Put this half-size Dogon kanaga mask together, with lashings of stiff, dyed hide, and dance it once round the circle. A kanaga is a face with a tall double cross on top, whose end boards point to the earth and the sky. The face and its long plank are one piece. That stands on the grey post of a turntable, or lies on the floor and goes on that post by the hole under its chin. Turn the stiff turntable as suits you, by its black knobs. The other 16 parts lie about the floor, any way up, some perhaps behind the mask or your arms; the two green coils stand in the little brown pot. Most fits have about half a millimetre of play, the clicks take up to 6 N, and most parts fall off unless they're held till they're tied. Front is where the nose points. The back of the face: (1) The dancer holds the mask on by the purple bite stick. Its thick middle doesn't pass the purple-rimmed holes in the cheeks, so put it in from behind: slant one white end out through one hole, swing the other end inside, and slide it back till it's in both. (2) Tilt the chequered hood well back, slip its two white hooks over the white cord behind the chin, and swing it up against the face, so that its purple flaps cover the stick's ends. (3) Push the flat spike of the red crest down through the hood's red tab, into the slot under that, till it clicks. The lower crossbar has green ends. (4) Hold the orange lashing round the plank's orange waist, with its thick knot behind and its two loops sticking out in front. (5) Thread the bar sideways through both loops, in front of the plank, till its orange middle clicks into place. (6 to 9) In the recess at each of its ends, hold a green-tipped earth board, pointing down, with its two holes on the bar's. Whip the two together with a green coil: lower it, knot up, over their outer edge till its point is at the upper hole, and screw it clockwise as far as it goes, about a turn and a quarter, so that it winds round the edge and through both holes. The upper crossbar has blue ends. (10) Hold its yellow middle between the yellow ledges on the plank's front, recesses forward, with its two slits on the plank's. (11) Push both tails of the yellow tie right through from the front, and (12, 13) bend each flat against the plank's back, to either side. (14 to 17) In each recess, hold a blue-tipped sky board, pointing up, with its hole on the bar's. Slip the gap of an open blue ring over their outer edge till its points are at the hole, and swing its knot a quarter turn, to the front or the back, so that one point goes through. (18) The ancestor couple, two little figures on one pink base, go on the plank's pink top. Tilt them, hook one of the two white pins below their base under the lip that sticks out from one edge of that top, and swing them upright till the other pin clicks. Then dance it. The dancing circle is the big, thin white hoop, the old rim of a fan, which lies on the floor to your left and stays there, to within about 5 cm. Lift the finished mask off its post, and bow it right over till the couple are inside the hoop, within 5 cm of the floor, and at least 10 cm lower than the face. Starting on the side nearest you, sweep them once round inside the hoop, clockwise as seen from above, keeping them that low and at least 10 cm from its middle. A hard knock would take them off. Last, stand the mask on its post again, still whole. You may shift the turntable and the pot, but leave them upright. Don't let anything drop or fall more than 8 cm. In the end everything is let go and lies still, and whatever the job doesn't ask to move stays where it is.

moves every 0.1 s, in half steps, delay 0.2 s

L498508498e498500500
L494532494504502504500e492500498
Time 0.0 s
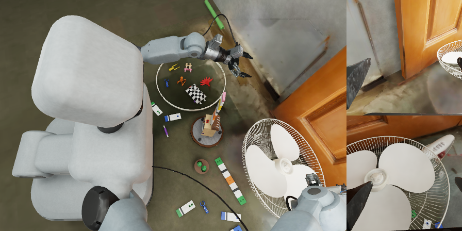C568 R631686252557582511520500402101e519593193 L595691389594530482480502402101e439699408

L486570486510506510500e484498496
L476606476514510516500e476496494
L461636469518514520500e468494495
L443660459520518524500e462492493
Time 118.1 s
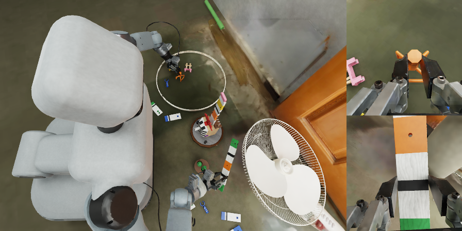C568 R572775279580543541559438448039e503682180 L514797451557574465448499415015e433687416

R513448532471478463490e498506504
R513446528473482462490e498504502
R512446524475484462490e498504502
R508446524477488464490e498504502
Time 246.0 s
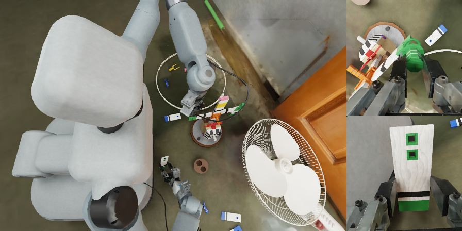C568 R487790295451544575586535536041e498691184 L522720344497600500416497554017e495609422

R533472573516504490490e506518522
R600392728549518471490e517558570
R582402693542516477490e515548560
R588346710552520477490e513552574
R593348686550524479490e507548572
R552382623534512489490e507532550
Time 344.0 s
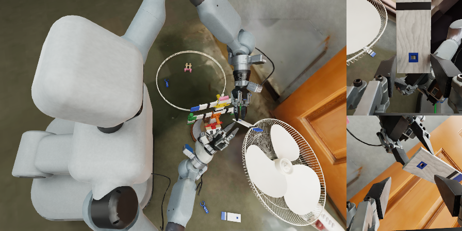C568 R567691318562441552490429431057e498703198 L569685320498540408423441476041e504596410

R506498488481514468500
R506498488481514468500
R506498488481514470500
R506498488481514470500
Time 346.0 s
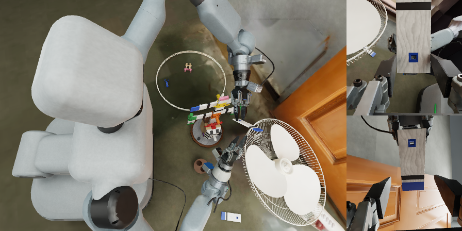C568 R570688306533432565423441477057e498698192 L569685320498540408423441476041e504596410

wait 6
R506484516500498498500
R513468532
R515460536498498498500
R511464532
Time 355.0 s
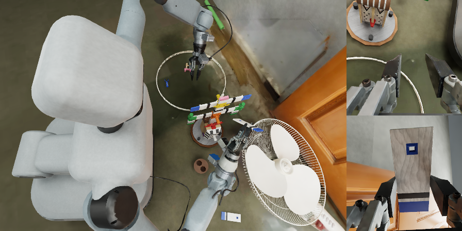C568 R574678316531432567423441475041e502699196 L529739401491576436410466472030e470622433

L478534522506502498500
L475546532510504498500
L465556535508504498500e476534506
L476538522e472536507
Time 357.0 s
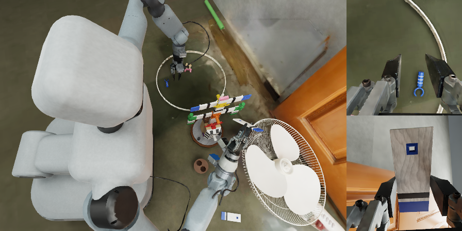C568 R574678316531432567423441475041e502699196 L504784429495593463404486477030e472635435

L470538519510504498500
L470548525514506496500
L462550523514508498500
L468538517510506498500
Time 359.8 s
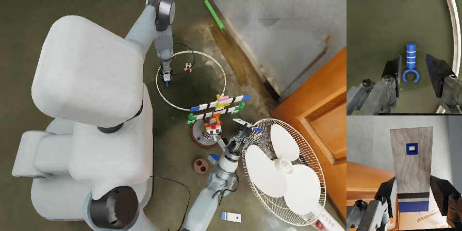C568 R574678316531432567423441475041e502699196 L489811440501599489401499486030e485647431

L498514500
L500514500
L502510502
L500510502
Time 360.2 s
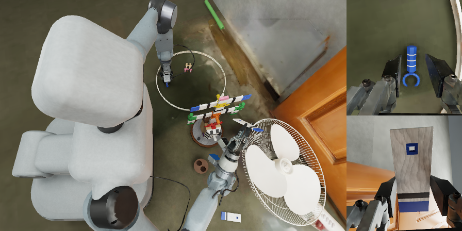C568 R574678316531432567423441475041e502699196 L489813440501599489401499486030e487650430

L500512502
L500514500
L500514502
L500514502
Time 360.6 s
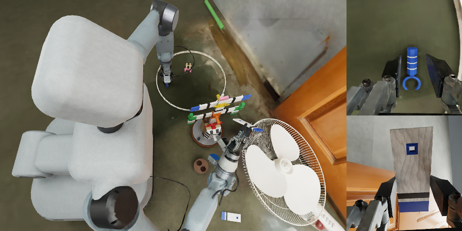C568 R574678316531432567423441475041e502699196 L489816440501599489401499486030e489653429

L500514502
L500514502
L500514502
L500512502
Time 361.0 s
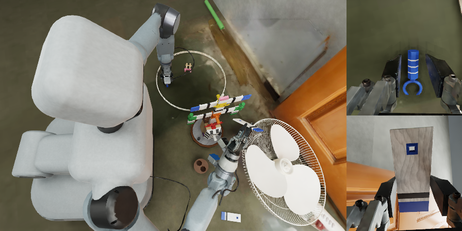C568 R574678316531432567423441475041e502699196 L489819440501599489401499486030e490656428

L500508502
L500506502
L500504502
hold
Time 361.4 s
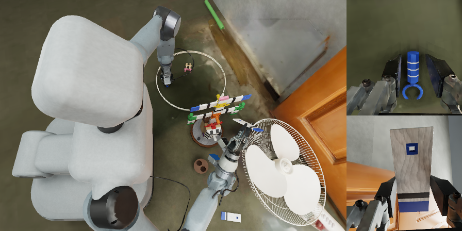C568 R574678316531432567423441475041e502699196 L489821440501599489401499486030e491658427

hold
hold
L502500502500500500469
L502500500500500500469
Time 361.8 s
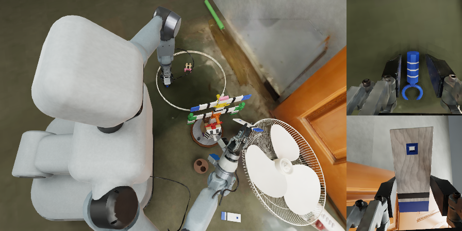C568 R574678316531432567423441475041e502699196 L489821440501599489401499486030e491659427

L500500500500500500481
L500500500500500500487
L500500500500500500488
L500500500500500500488
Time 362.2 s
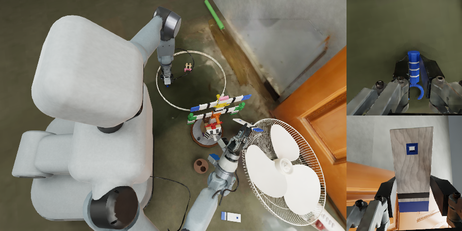C568 R574678316531432567423441475041e502699196 L489821440501599489401499486013e491658427

L500484500
L498468500
L498436502
L500414500
L506446496
L508484488
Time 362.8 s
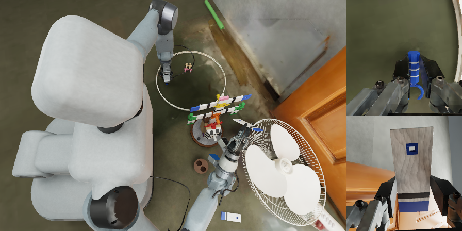C568 R574678316531432567423441475041e502699196 L488812441500600490401499487013e487651430

L504498492
hold
hold
hold
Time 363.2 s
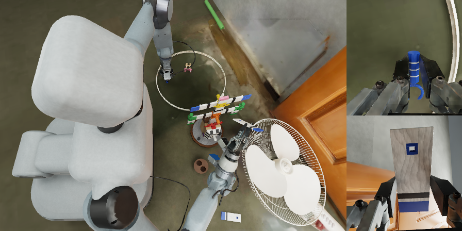C568 R574678316531432567423441475041e502698195 L489808441501599489401499486013e482644432

R480492492490498488490
R460486483482494476490
R446486485479492472490
R430490499479490472490
R454494503488494484490e484494480
R458498509490496486490e478502488
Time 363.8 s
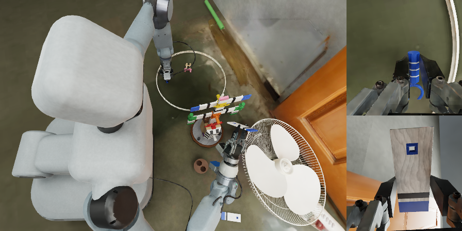C568 R565676314517438576415451479041e502692188 L489808440501599489401499486013e482644432

R440504515488496482490
R442502511488496484490
R440504517488494484490
R434506523488494482490
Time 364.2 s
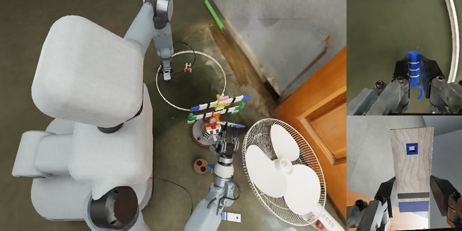C568 R555677316507444583410460480041e500690185 L489808440501599489401499486013e482644432

R432506523488494482490e482500490
R434510525488494484490e480506492
R436512527488496484490
R436512527488494484490
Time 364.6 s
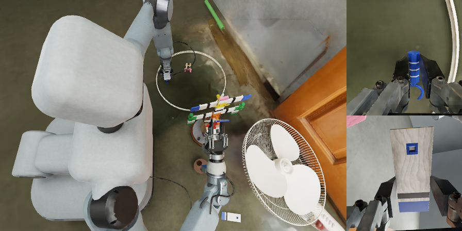C568 R541679321496452588407470480041e498688182 L489808440501599489401499486013e482644432

R437514529488494484490
R437516533488494482490
R437516533488494484490e492508502
R441518535486494484490e494510504
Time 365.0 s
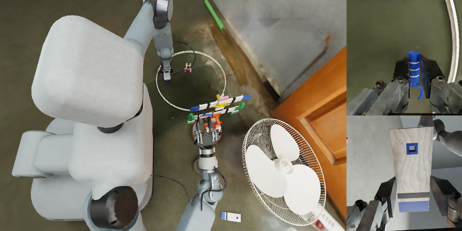C568 R529683327488462592404480480041e497688181 L489808440501599489401499486013e482644432

R443518537486494482490
R449518533488494482490
R451522537488492482490
R455528539486492482490
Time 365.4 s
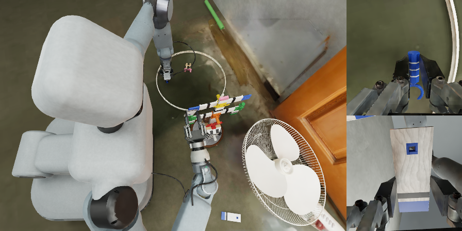C568 R517689335480475595403491478041e497689182 L489808440501599489401499486013e482644432

R463522531488494486490
R480522524496498494490
R494522522e496526522
R502526518
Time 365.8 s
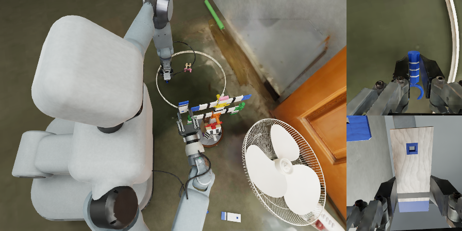C568 R510694342474486596403500474041e500691185 L489808440501599489401499486013e482644432

R506522514
R504518510
R500516508
R500516508
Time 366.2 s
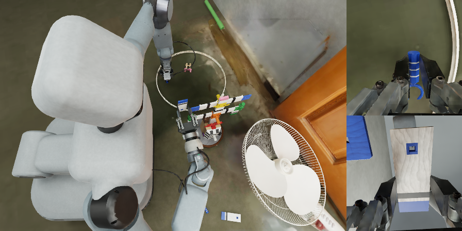C568 R510698345474486596403500474041e500694189 L489808440501599489401499486013e482644432

R500514510
R500514508
R498512506
R498508502
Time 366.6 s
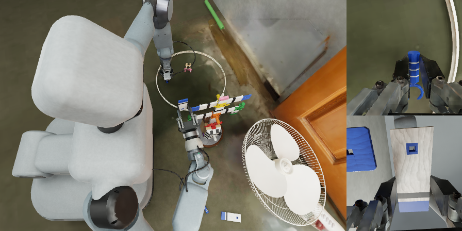C568 R510700347474486596403500474041e500696191 L489808440501599489401499486013e482644432

hold
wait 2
R518502504
R536500507498502500490
R548498509
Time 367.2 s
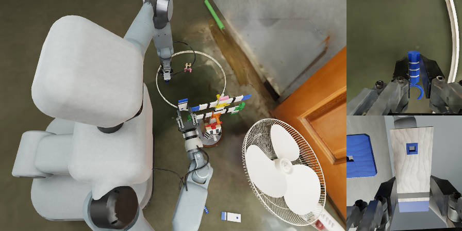C568 R510702348474486596404499474041e501697192 L489808440501599489401499486013e482644432

R546498507
R532500505
R526500504
R524498504498502500490e498508508
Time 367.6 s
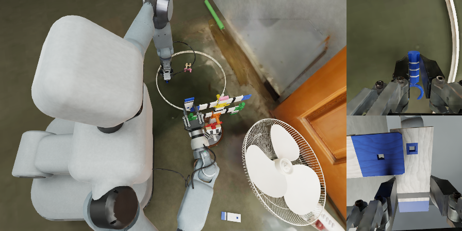C568 R518702349475486596403499474041e503697194 L489808440501599489401499486013e482644432

R526498504e496510510
R520498504
R516500504
R514498498
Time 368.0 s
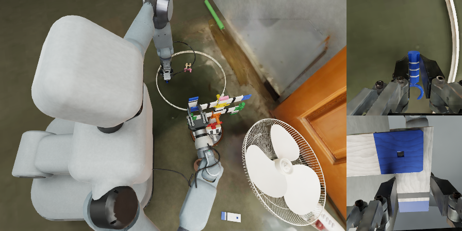C568 R522702350476487596403499475041e504698196 L489808440501599489401499486013e482644432

R514496492
R512498492
R510500490e488506498
R508498494e488508498
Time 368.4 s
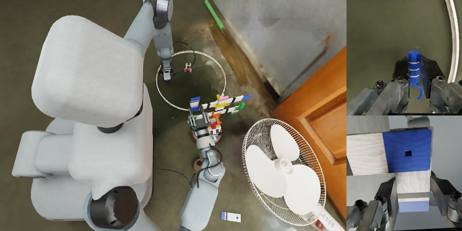C568 R524702350475487596403499475041e504698196 L489808440501599489401499486013e482644432

R504498498
hold
hold
hold
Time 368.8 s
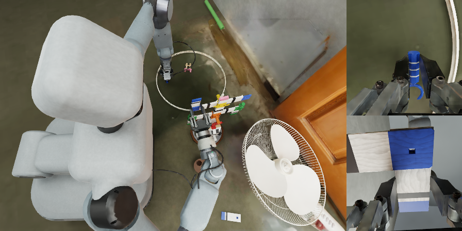C568 R525702349476487596403499475041e503698196 L489808440501599489401499486013e482644432

R502498500
R502498500
hold
hold
hold
hold
R502498500
R500496500
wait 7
L502498484498502500490e502498500
L507492436488510504490e510492498
L516480374476520510490e520486496
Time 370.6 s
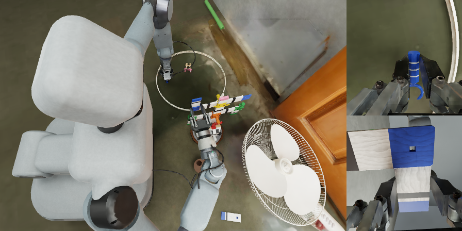C568 R525701349476487596403499475041e503698196 L489808440501599489401499487013e483644432

L523460322466532513490e532476491
L516434292460544515490e538466489
L494404286460554519490e540456485
L476378302462564519490e538444483
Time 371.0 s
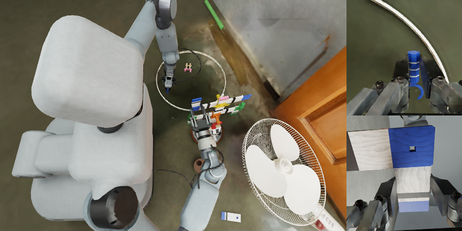C568 R525701349476487596403499475041e503698196 L490801413488596473401490506013e487640431

L457360333466574519490e534434481
L440352377474578516490e528428479
L433352423482580512490e520420478
L431360465490580508490e510418478
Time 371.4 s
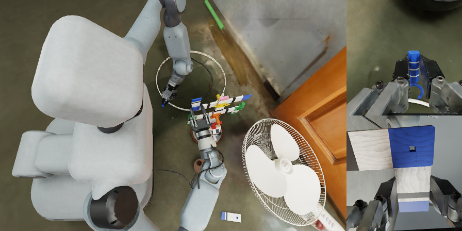C568 R525701349476487596403499475041e503698196 L483776378458584465419482556013e494628427

L440376497496576506490e502422478
L452394519500568504490e496430480
L467416529502556500490e492440482
L478438526504540498490e490454486
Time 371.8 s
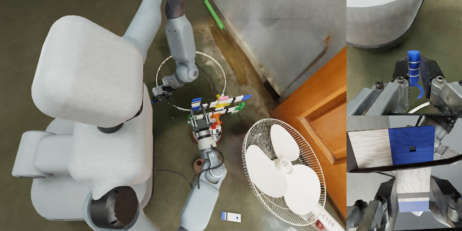C568 R525701349476487596403499475041e503698196 L470750374439579491463481591013e496613423

L486462514502524500490e494474492
L494486504500510500490e498492496
hold
hold
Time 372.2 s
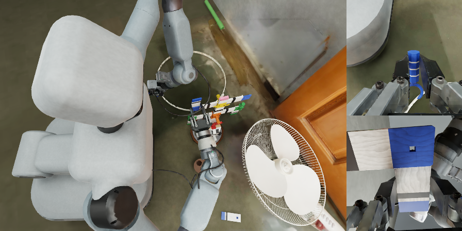C568 R525701349476487596403499475041e503698196 L466739379439579508487480597013e495605421

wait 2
L518492488500498496490e508486490
L559470459496498488490e515450466
L605442420490498476490e519408436
L626418392487498466490e506372406
